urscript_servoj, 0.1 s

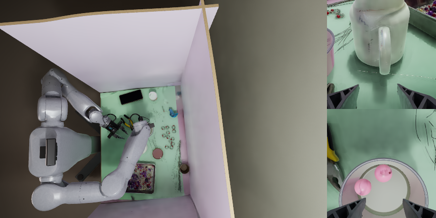R joints -2 -89 -25 -69 43 45 48, 400 103 103, -2 10 -99, 98 22 0, 33. L joints 124 -43 -59 -124 -19 12 7, 259 52 61, 65 -55 -53, -65 -76 0, 35. Camera 536 47 1418, 0 13 -99, 100 -5 -1
servoj([-0.0367, -1.5559, -0.4278, -1.2064, 0.7554, 0.7774, 0.8450]) # right
rq_move(154) # right
servoj([2.1559, -0.7493, -1.0383, -2.1634, -0.3294, 0.2086, 0.1176]) # left
rq_move(146) # left

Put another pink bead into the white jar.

servoj([-0.0753, -1.5756, -0.4404, -1.1761, 0.7515, 0.7677, 0.8227]) # right
rq_move(156) # right
rq_move(144) # left
